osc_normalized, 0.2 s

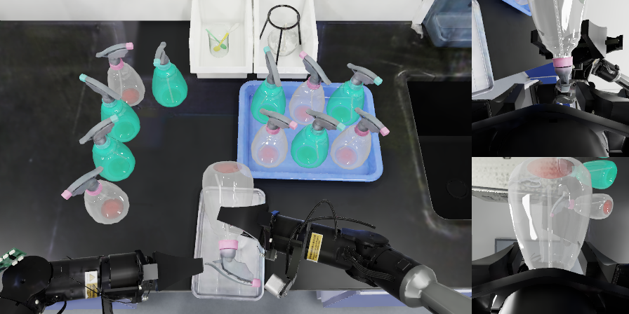R 189 10 242, 29 95 -14, 5 -16 -99, 66. L 117 74 237, 16 -93 -32, -14 -34 93, 64. Camera 5 5 860, 44 -1 -90, 0 -100 1

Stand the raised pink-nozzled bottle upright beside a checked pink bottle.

[0.006, 0.000, -0.004, 0.000, 0.007, -0.005, 0.42, 0.002, 0.002, 0.009, -0.007, -0.013, 0.008, -0.49]
